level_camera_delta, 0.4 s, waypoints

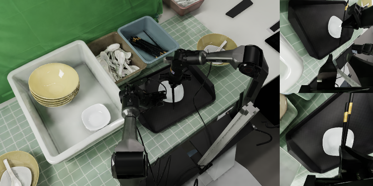R 158 982 623, -1 100 6, 100 1 -2, 10. L 66 906 478, 44 85 30, 87 -49 11, 50. Camera 1073, 0 86 51, 100 0 0

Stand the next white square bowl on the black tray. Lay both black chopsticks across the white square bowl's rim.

R497496498500500501490 L496497495500500501499
